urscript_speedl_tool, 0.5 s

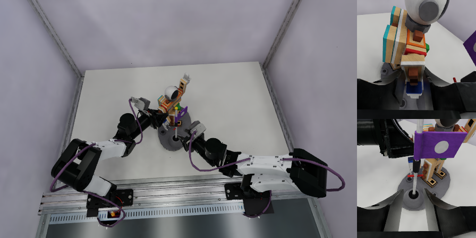R 13 806 398, -66 11 74, 75 -3 66, 40. L -78 814 510, 68 3 73, 70 -31 -64, 31. Camera 974, -1 86 51, 100 1 0

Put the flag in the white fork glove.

speedl(in_tool([0.000, 0.000, 0.000, 0.00, 0.00, 0.00]), a=5) # right
rq_move(146) # right
speedl(in_tool([0.035, 0.000, 0.004, -0.01, 0.13, 0.44]), a=5) # left
rq_move(182) # left
